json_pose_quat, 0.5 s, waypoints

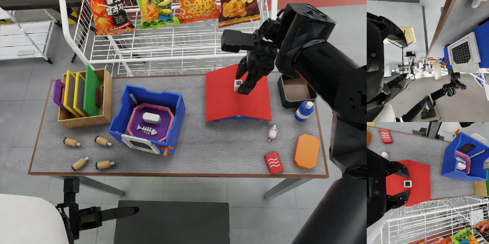R 557 -281 92, 0 34 -94, 100 -3 -1, 49. L 182 23 77, 18 -98 -13, -8 -15 99, 93. Camera 135 -192 839, 37 11 -92, 0 -99 -12
{"right": {"position": [0.557, -0.281, 0.092], "rotation": [0.125, -0.708, -0.684, -0.121], "gripper": 0.049}, "left": {"position": [0.182, 0.023, 0.077], "rotation": [0.651, 0.753, 0.028, 0.092], "gripper": 0.093}}

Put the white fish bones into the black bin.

{"right": {"position": [0.555, -0.272, 0.124], "rotation": [0.117, -0.729, -0.663, -0.123], "gripper": 0.082}}
